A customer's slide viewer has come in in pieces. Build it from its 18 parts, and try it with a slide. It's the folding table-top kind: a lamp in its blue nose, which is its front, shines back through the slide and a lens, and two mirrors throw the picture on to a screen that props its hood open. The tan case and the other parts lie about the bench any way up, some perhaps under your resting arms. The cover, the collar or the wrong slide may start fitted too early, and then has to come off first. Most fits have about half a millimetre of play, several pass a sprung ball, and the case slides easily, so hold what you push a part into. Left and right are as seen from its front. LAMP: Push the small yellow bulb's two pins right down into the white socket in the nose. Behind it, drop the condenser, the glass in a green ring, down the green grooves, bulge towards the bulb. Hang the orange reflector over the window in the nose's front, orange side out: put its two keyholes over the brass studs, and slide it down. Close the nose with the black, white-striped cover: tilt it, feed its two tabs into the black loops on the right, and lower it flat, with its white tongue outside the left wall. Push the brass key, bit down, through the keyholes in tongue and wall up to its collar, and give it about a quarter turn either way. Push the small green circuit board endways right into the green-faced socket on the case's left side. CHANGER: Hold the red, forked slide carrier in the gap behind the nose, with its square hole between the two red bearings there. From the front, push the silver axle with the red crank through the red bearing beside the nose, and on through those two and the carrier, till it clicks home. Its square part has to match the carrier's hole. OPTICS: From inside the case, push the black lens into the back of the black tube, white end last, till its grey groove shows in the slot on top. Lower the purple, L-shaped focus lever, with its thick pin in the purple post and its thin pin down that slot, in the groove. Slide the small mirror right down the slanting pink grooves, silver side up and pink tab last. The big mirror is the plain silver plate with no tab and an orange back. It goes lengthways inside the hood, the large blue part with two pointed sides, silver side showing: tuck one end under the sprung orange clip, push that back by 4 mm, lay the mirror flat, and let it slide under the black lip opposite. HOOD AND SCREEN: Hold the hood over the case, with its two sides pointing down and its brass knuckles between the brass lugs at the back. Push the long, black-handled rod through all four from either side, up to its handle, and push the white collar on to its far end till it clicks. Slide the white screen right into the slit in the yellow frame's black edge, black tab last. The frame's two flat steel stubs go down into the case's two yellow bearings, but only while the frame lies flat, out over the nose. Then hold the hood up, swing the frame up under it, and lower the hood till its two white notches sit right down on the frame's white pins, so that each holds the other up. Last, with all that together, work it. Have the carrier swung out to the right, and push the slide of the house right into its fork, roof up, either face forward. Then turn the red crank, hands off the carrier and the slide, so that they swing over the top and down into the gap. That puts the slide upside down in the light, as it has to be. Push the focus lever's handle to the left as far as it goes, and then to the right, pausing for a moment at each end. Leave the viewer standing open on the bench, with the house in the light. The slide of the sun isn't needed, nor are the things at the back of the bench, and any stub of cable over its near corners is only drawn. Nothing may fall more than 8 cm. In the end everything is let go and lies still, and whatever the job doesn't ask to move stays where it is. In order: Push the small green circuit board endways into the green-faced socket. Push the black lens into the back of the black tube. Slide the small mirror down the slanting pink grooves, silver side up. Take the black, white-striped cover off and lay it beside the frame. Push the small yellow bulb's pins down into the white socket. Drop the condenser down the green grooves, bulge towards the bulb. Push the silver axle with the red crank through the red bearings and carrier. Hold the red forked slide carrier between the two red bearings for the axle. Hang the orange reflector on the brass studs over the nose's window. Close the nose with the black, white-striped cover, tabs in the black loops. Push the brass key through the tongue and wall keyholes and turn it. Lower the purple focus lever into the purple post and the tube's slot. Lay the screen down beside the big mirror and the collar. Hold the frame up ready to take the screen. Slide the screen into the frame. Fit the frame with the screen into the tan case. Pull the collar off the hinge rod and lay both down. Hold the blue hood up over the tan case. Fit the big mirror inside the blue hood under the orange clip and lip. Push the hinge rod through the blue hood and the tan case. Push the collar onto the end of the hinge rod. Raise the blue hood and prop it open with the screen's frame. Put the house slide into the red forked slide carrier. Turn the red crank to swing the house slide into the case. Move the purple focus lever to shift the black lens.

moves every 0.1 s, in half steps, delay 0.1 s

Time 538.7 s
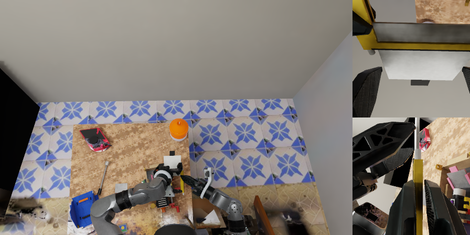C564 R510741305418517555536590525008e561742241 L501742317529567568407537503074e444715269

R499500496 L499504496
L498504498
L498504498
L498504498
L498504498
L498504498
L498504500
hold
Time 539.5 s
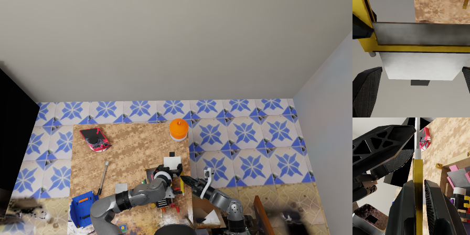C564 R510741305418517555536590525008e561742241 L501742316529568568407537503074e443715269

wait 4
L498502500500498500514
L498502500500500500509
L500500500500500500507
R496498497
R496498497
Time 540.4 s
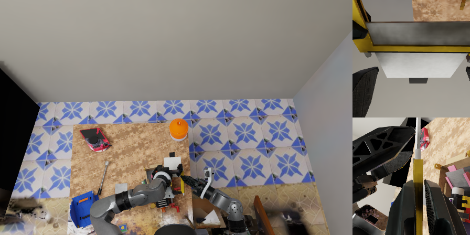C564 R510741305419518555537590525008e561742241 L500743316528568568407536502081e443715269

hold
L503490494
R496498497 L502482488
L497468481
L491456478
L481440475
Re486506502 L472432472
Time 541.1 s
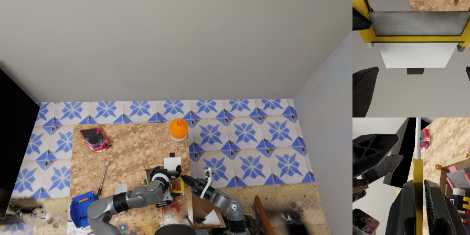C564 R510741305419517555536590525008e561742241 L498738314526568568406535502081e441712268

Re484508502 L468434473
L476442472497502495500
L485454480497502495500
L488464484
R514496486505494493493 L495480491
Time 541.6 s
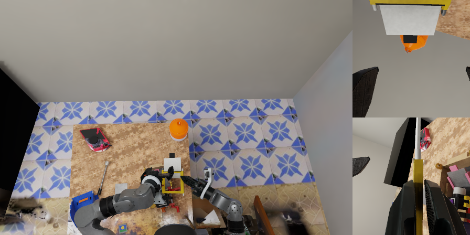C564 R510741304418517555536590525008e560742241 L491726309526568568406535501081e435705264

R529494470512490488493 L501490496
R546490446528476478493e542482476 L504496499
R556486433540468474493e551472467 L504496499
R556498437549462467493 L504496501
R546508446554458465493 L502496500e496488497
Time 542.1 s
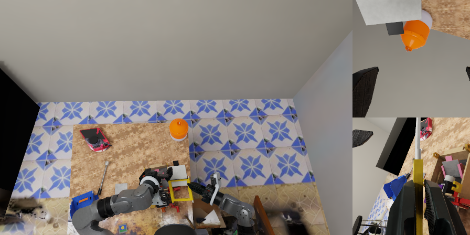C564 R518739295413519546541579546008e566739237 L490725308527568568406535501081e434704263

R528512462559456468493 L502494500e496486497
R519514468563454471493 L502500500
R508510475565452473493 L504502499
R505508479565454473493
R500504484566456477493
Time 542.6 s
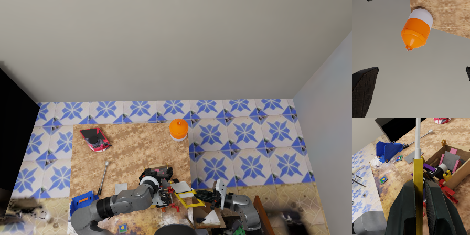C564 R522741287405522523531540586008e575732234 L490724308527568568407535502081e434702263

R498498488568456480493
R495490495568456480493
R494488499568456480493
R491482505569458482493
R491482509569460484493
